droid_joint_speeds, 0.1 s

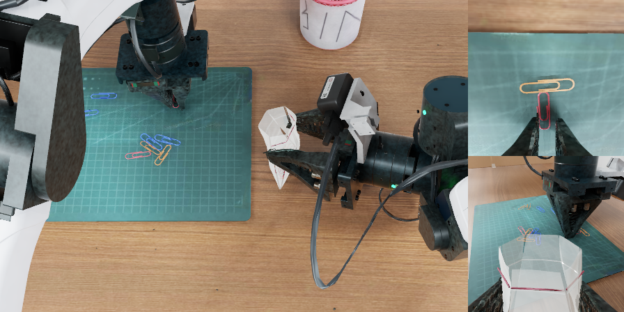R joints 13 123 40 63 -56 -15, 369 -16 70, 32 93 -19, 94 -33 -2, 48. L joints -15 143 121 -68 4 -15, 460 119 16, -4 -6 -100, 2 -100 6, 13. Camera -22 7 715, 50 5 -87, 4 -100 -3

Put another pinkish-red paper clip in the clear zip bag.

[0.00, 0.00, 0.00, 0.00, 0.00, 0.00, 0.54, 0.01, -0.18, -0.07, 0.05, 0.04, 0.01, 0.94]
